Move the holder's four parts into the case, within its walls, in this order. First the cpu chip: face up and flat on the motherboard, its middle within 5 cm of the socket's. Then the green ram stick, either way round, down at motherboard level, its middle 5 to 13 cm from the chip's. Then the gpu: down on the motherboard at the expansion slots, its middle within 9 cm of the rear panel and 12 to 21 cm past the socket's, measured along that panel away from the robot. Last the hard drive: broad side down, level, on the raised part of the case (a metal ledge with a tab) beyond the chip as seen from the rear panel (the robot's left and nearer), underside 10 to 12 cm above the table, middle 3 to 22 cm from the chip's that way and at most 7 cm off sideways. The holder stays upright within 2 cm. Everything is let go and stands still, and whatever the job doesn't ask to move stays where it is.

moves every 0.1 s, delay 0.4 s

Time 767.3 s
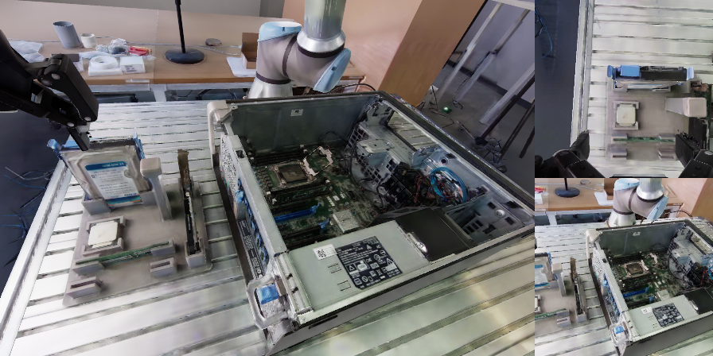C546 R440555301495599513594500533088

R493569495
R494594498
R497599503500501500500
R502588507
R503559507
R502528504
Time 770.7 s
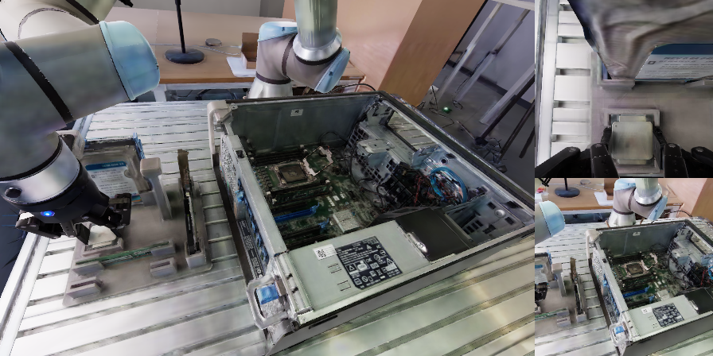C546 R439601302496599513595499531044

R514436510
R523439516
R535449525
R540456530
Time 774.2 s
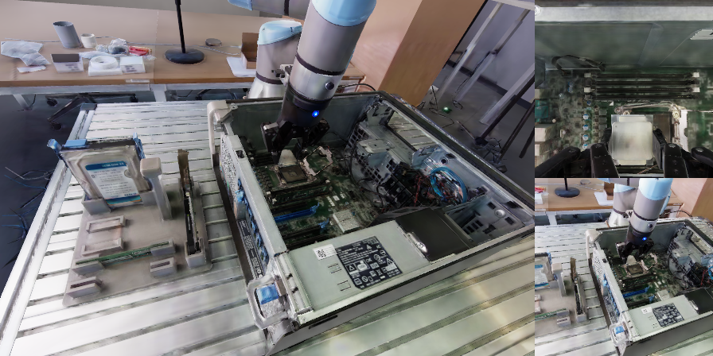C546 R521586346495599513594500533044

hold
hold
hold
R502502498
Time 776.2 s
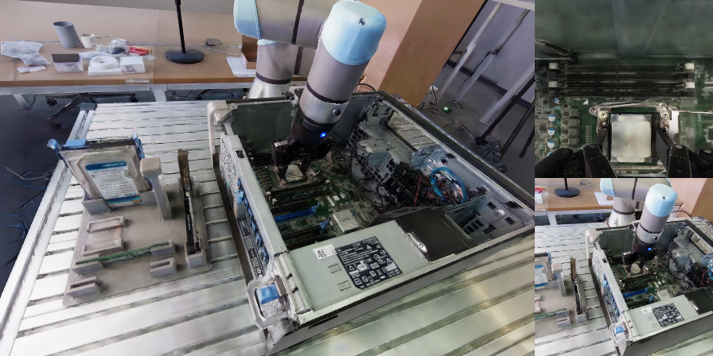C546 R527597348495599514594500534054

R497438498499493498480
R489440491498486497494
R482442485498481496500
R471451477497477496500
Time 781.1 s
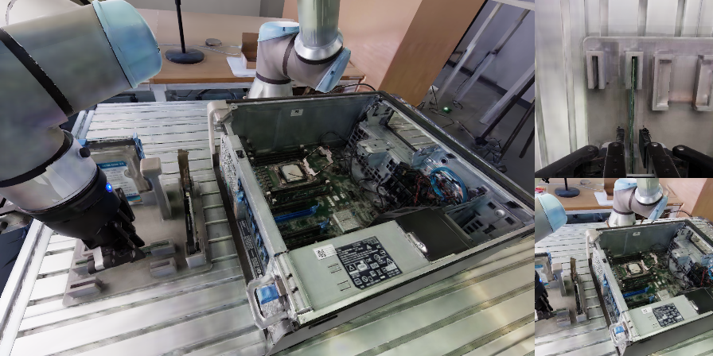C546 R458599294517598505468500595018

hold
hold
hold
hold
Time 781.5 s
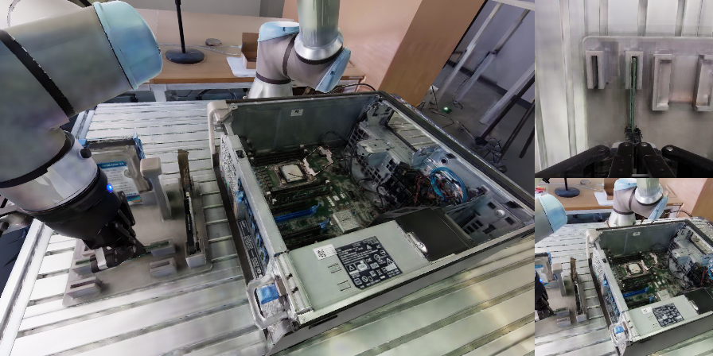C546 R458599294517598505468500595002

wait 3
R500495500
R500489500
R500475500
R500465499
R501449500497500500499
R502441500494499499499
R511435504490499497499
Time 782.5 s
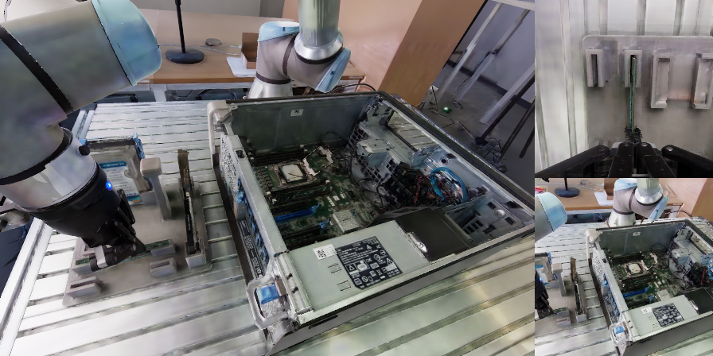C546 R458597294517598506468500595002

R519439507488498496499
R534447514491499497499
R541454518496499499499
R548461522
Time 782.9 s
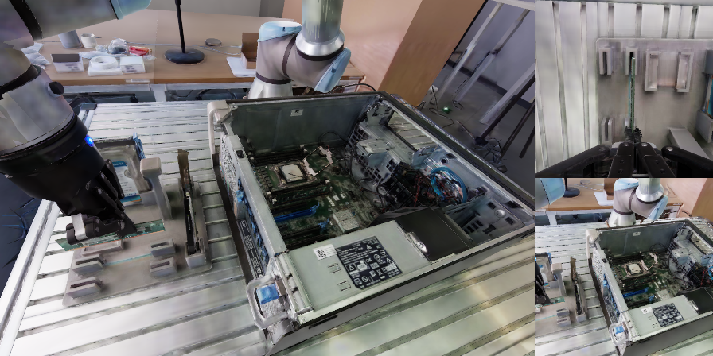C546 R458583294517598503468503595002

R550463522
R551465523
R551465523
R551465523
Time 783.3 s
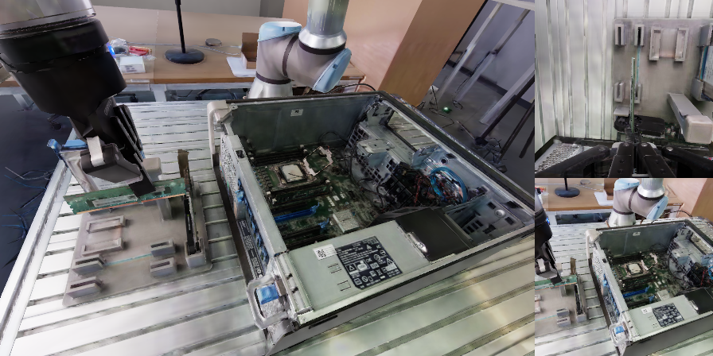C546 R470561299521598493467514593002

R551465523
R551465523
R551465523
R551465523
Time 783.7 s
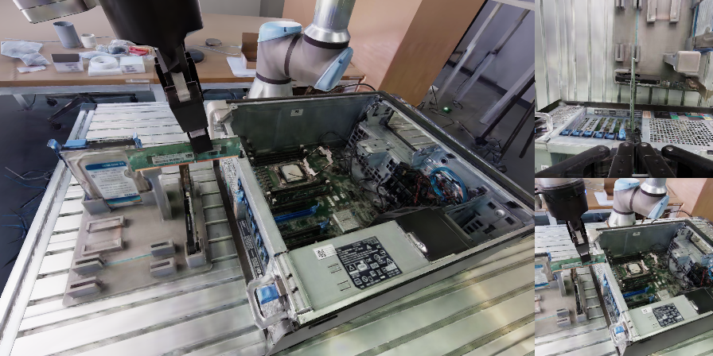C546 R488549308521598493466514593002

R551466523
R533478514
R515489506
hold
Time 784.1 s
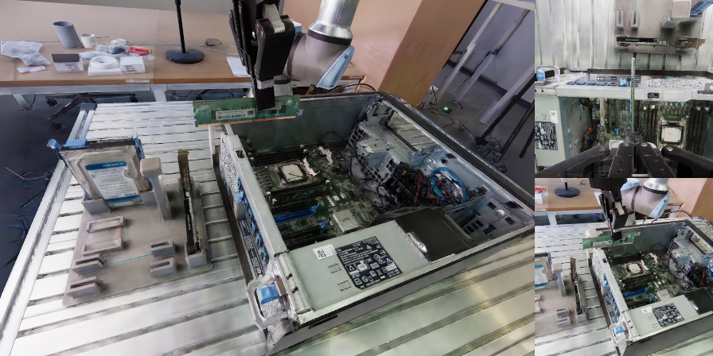C546 R506536316521598493466514593002

hold
R502503499
R508516496
R517536493
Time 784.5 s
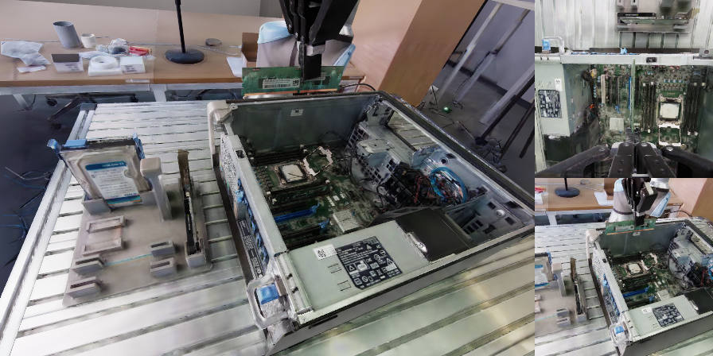C546 R517529320521598493466514593002

R528555492
R537568495
R545576501
R549580509
R551579518
R550573526
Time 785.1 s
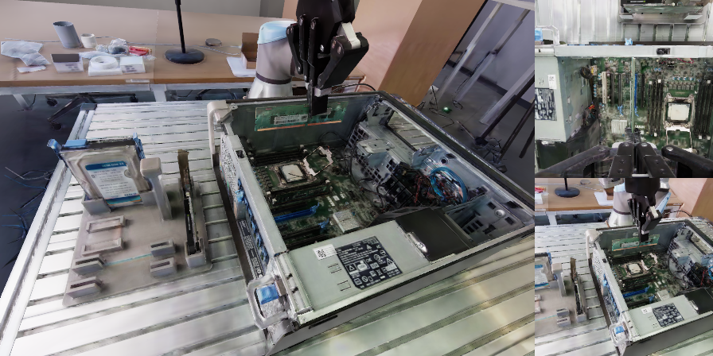C546 R523543318520598493466514593002

R546564531
R539553532
R529540528
R518524520
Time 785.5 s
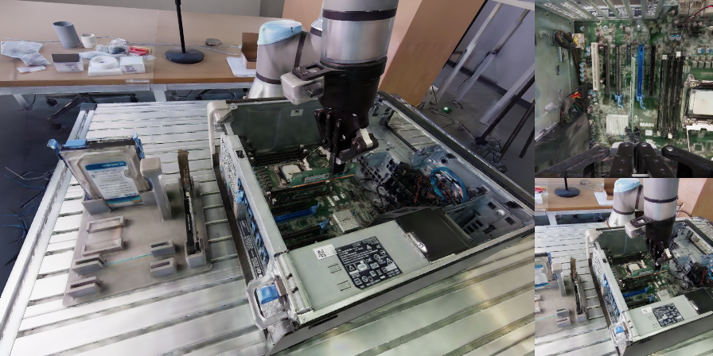C546 R538568320521598493466514593002

R507510509
R502503503
R500501500
hold
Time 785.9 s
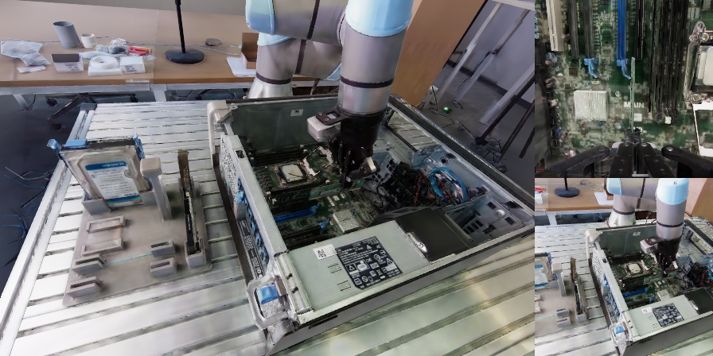C546 R554589332521598493466514593002

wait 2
R500502502
R500505503
R499507504
R499508504
R499507504
R499506504
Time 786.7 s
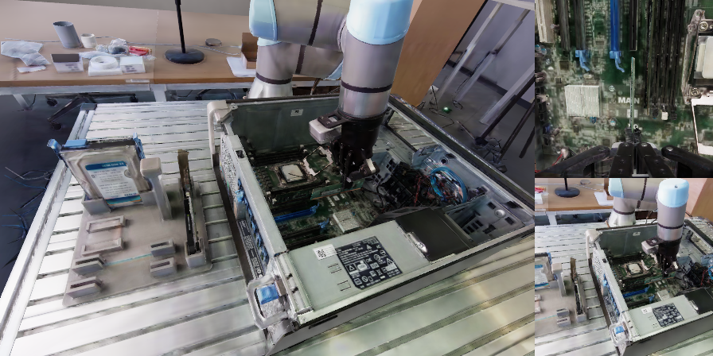C546 R555591334521598493466514593002

R499504502
R499503502
R499501500500501500514
R499500501500501500511
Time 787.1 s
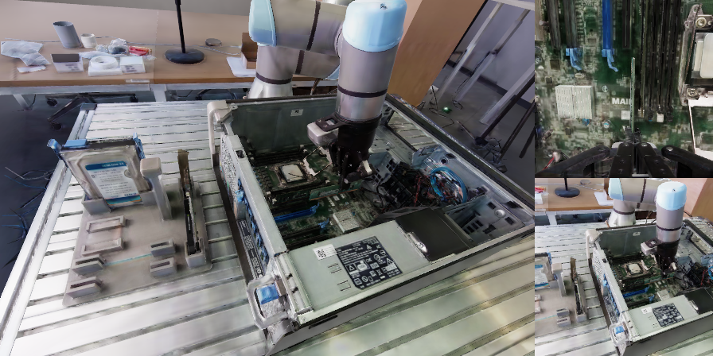C546 R555593335521598493466514593002

R499499500500500500517
R500499500500500500506
R500490500500500500506
R500479499
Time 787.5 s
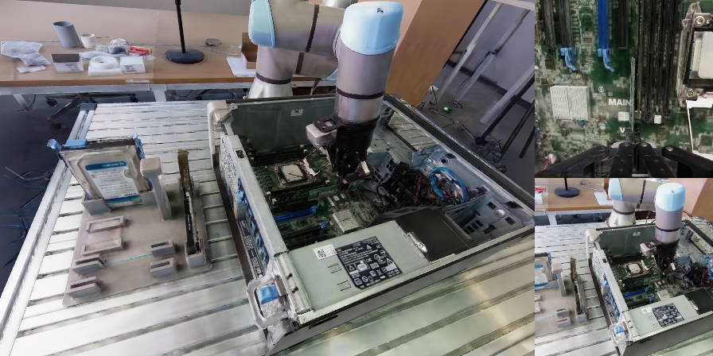C546 R555594336521598493467514593007

R483466494502501507510
R465460489505503515510
R450459484506504518510
R448462484506504515500
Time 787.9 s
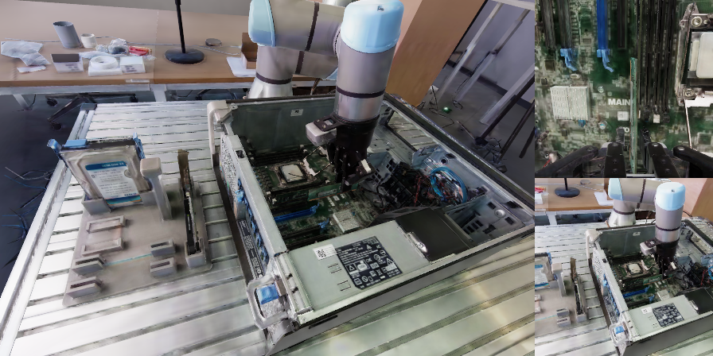C546 R555594336521598493467513593019

R446465483503502508500
R446464482501501503500
R446464483
R446464482
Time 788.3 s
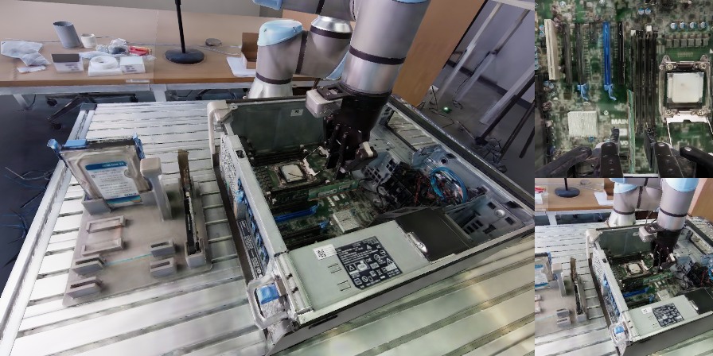C546 R545581333507600497468505595029

R446465483
R446465482
R447465483
R447465482
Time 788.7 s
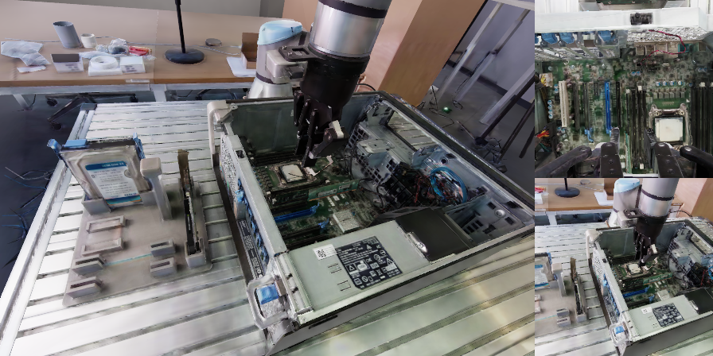C546 R523566326500600500470500596029

R447465483
R446465482
R446465483
R446465482
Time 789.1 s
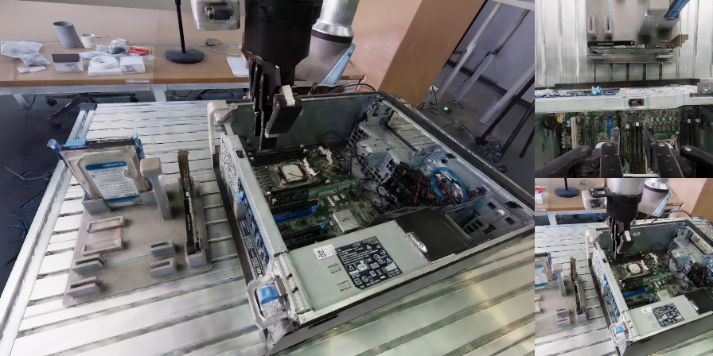C546 R503554320500600500470500596029

R466478489
R486491495
hold
hold
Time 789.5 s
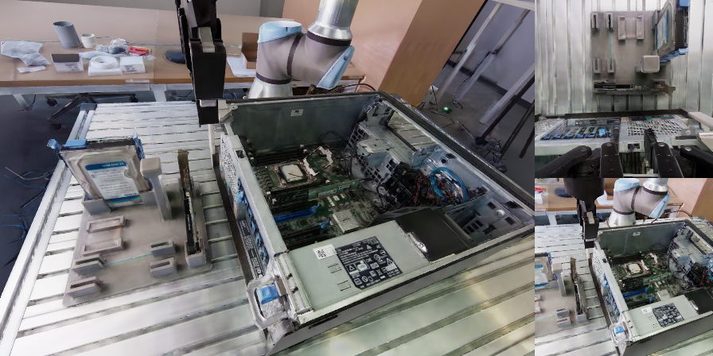C546 R484541313500600500470500596029

hold
R497508503
R490529512
R481555525
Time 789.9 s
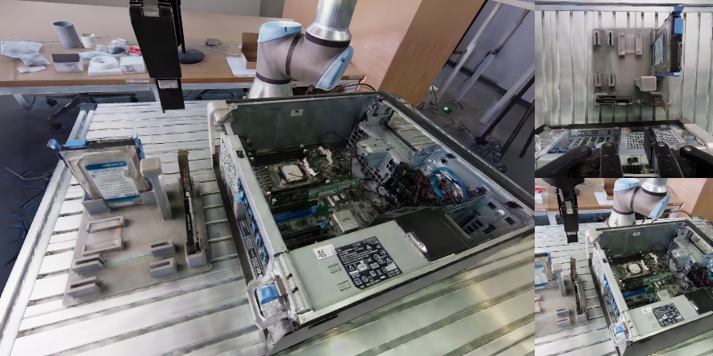C546 R478537311500600500470500596029

R478574538
R481577545
R488567544
R494545532
R498521515
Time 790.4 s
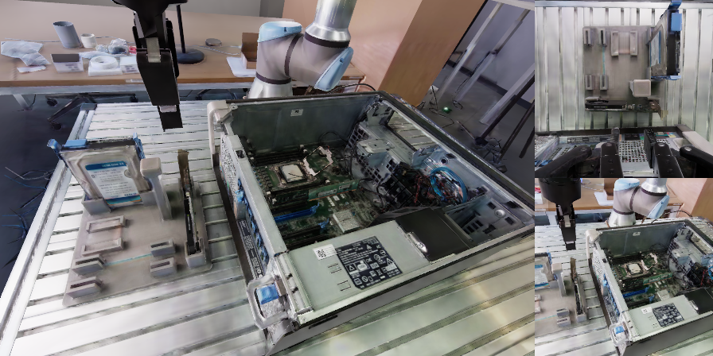C546 R474550317500600500470500595029

R499505504
hold
hold
hold
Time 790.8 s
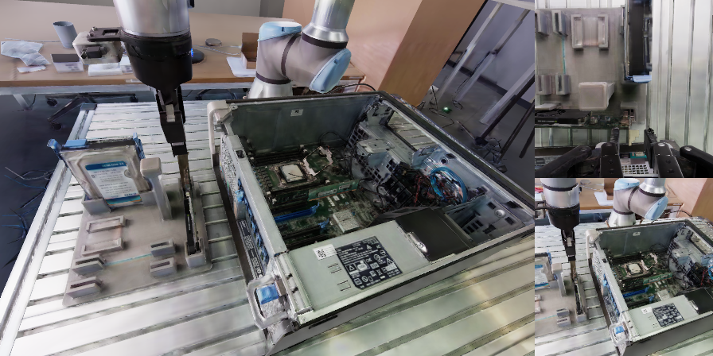C546 R470571330500600500470500595029

R500505500
R500510500
R500515500
R501515500500501500500
R501512500
R501509500
R501505500
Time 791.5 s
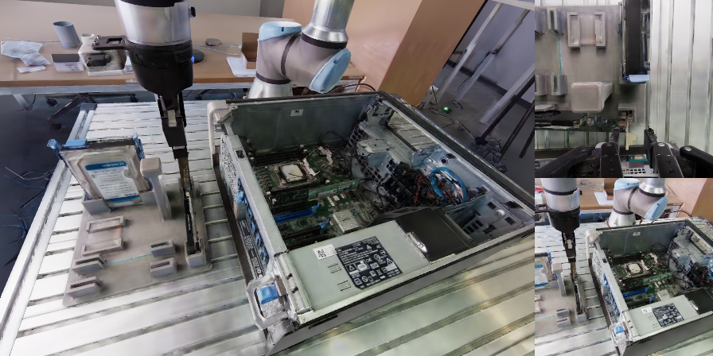C546 R470574331500600500470500595029

R501504500
R500502500500500500472
R500502500500500500472
R500501500500500500472
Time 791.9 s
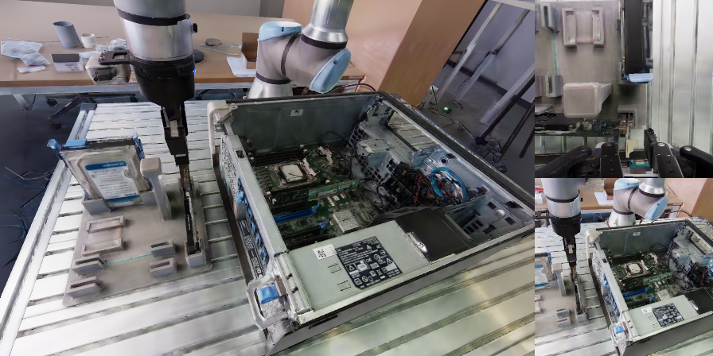C546 R470577331500600500471500596029

R500501500501500500487
R500501500501500500487
R500501500500500500487
hold
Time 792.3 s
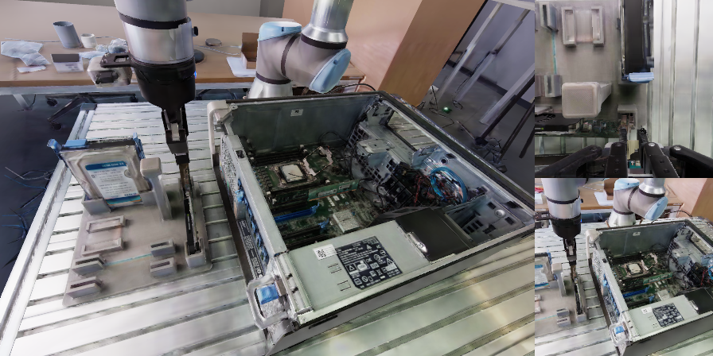C546 R470578331500600500471500596013

hold
hold
hold
R501496501
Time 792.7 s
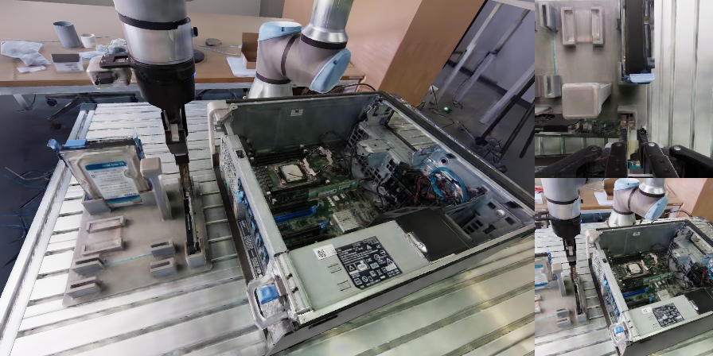C546 R470578331500600500471500596013

R501492501
R500485500
R499480499
R499471499
R500466500
R500451499500502500490
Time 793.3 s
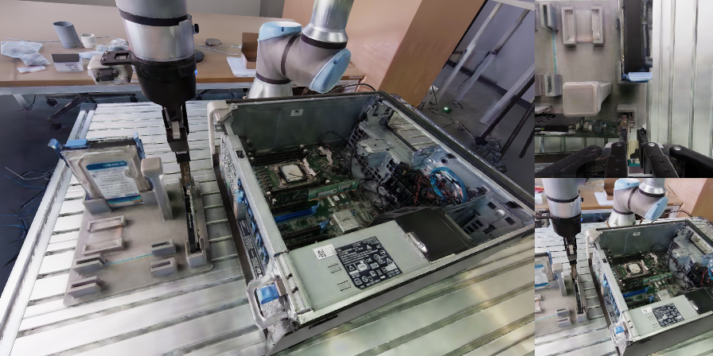C546 R470577331500600500471500596013

R501441499500503499490
R509434500498507498490
R518437502497510497490
R532444504497509498490
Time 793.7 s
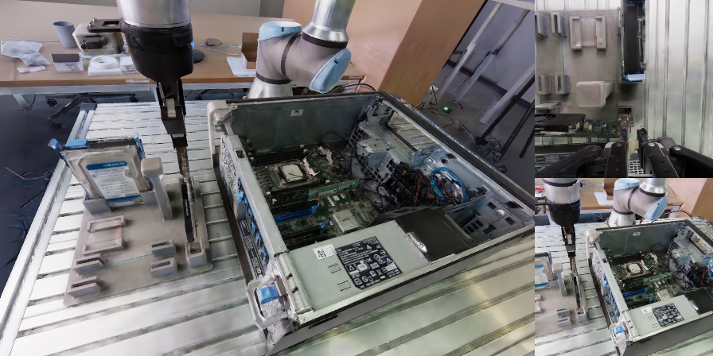C546 R470567331500600500471500596013

R541450505499504499490
R551459506
R554461507
R556464507
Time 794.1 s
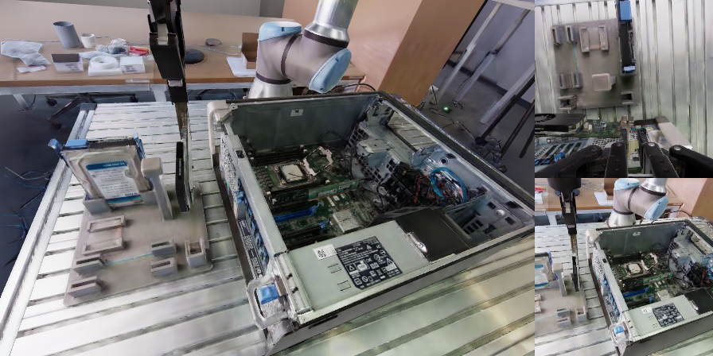C546 R473547332502600498478502598013

R555463507
R555464507
R555464508
R536477505
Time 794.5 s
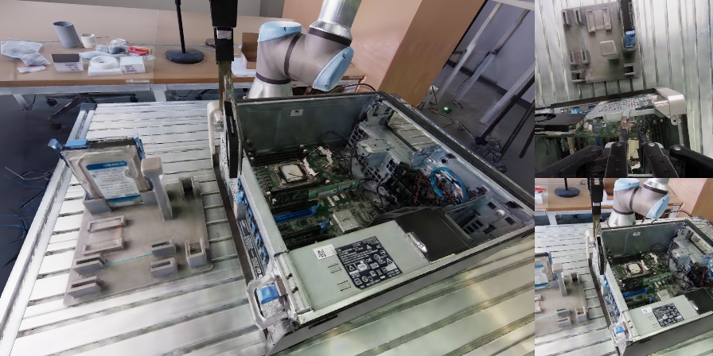C546 R492530334503600498482503598013

R515489502
hold
hold
hold
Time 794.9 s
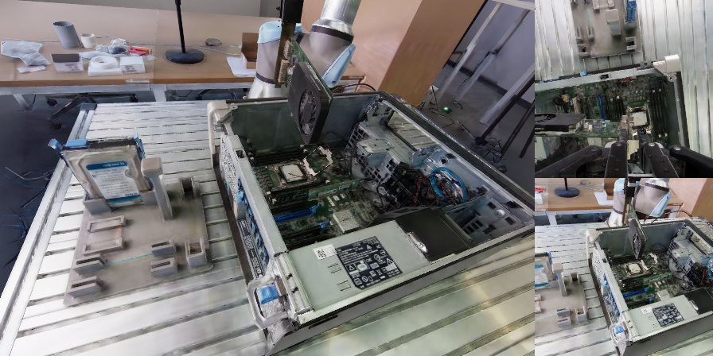C546 R512518336503600498482503598013

hold
R498505496
R495522488
R492546477
R491569471
R492583470
R495590476
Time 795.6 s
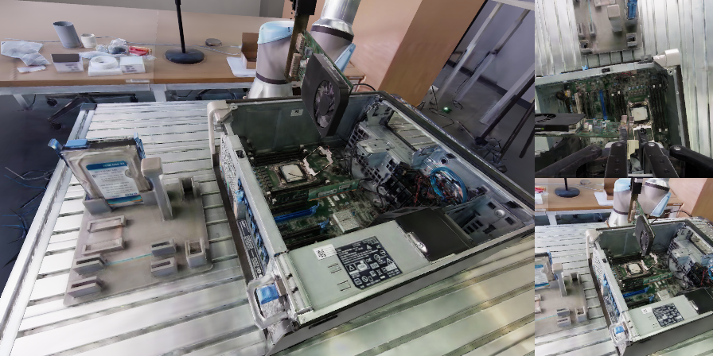C546 R513517336503600497482503598013

R498589484
R501580492
R502565498
R502541500
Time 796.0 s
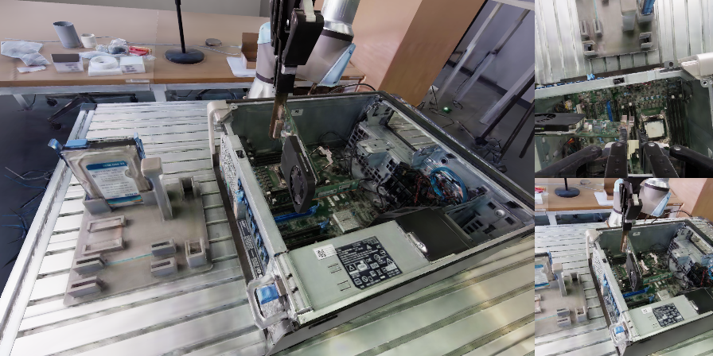C546 R510541326503600497482503598013

R502518501
R501505501
hold
hold
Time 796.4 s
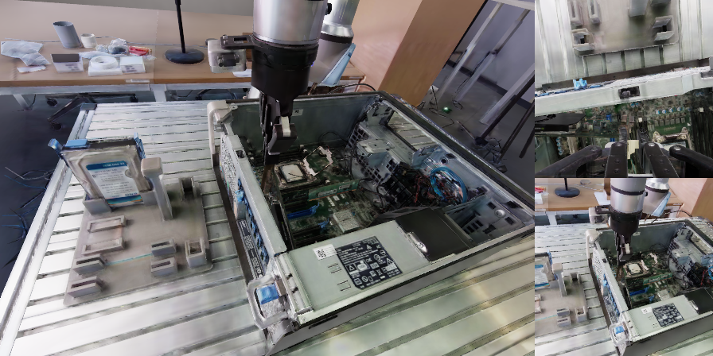C546 R510568323503600497482503598013

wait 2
R500504499
R500507498500502500490
R500511497
R501511498500503500490
R501510498
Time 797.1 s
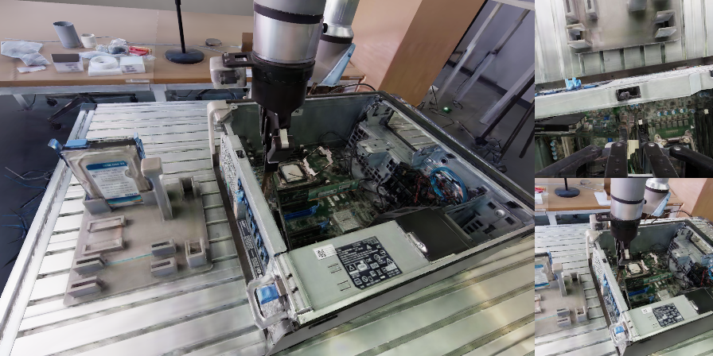C546 R510571323503600498482503598013

R501508499
R501506499500501500490
R501504499
R501502500
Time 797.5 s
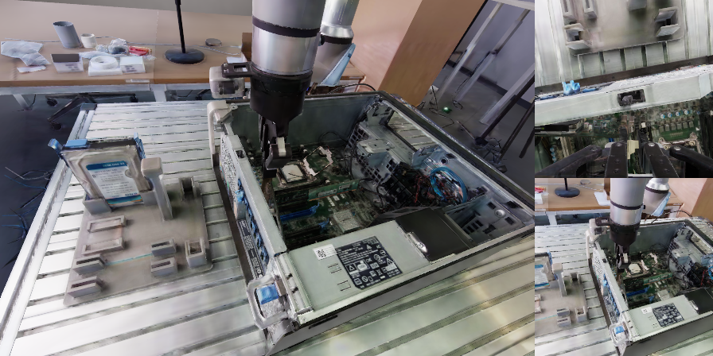C546 R510574322503600497484503599013

hold
R500501500500500500514
R500500500500500500514
R500500500500500500514
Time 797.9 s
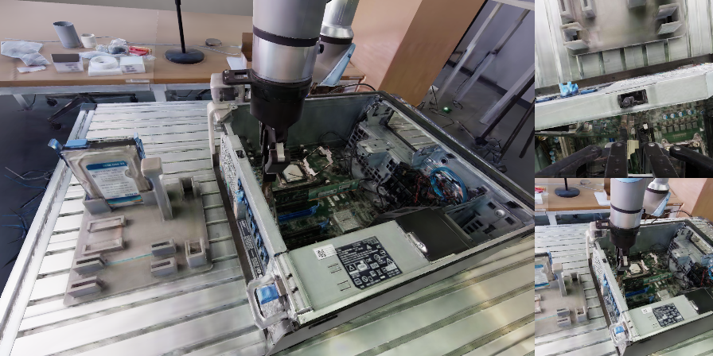C546 R510576322503600497486503599013

R500500500500500500506
hold
hold
hold
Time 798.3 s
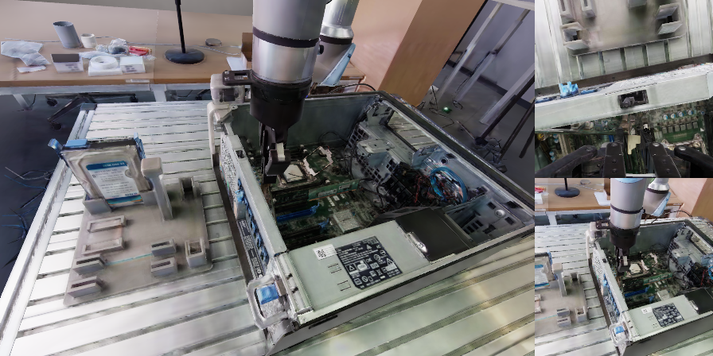C546 R510576322503600497486504599024

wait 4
R500489500
R500478500
R494458500501492501520
R488447500503484503520
R472443500503484503519
R462449500502489502507
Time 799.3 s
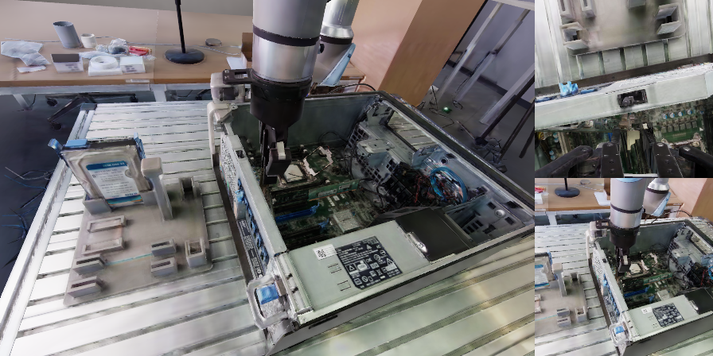C546 R510576322503600497486503599027

R450458501500496501500
R448462500
R445465501
R445465500
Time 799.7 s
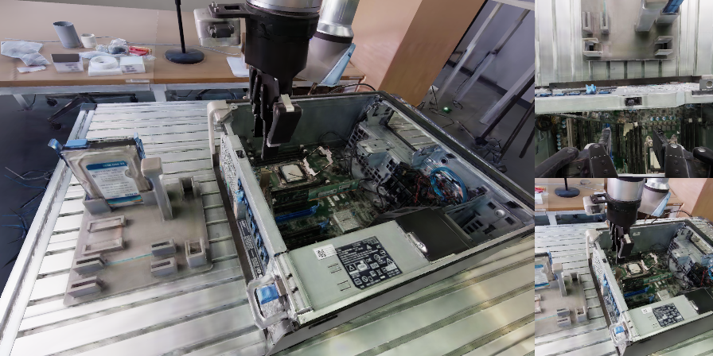C546 R504557322500600500471500596047

R464478501
R484491500
hold
hold
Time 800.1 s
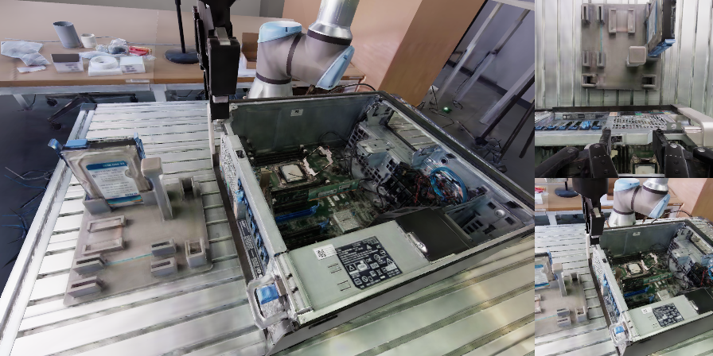C546 R488545322500600500468500595047

hold
R476515496
R424550493
R376584498
R407565503
R438546509
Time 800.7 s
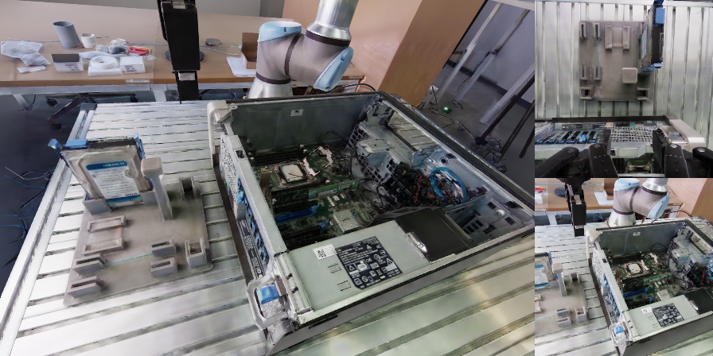C546 R478539322499600500468500595047

R478517505
R482514504
hold
hold
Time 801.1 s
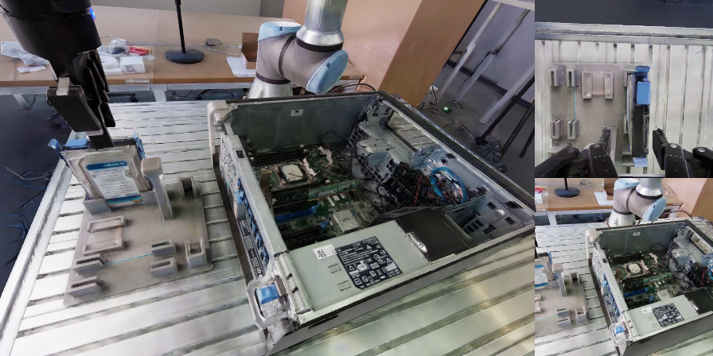C546 R446561321499600500468500595047

hold
R500504500
R501510500
R501514500
R501515500
R500514500
R500514500
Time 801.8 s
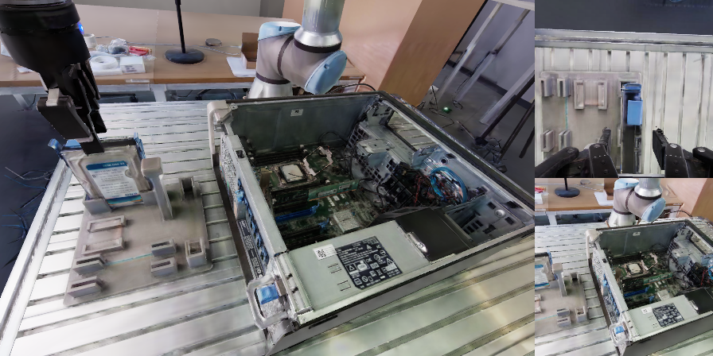C546 R441565323500600500468500595047

R500511501
R500509500
R500506500
R500504500
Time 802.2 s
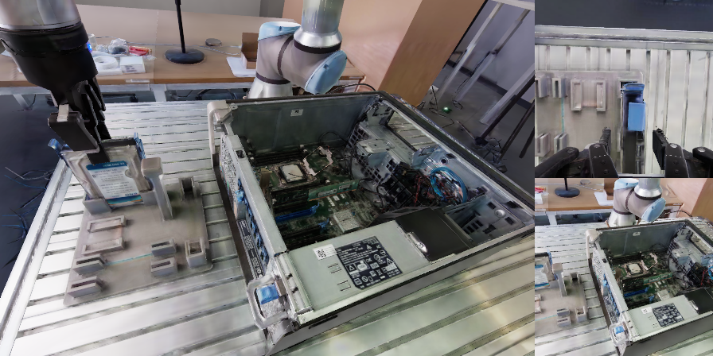C546 R441571323500600500468500595047

R500502500500500500460
R500501500500500500460
R500501500500500500460
R500500500500500500470
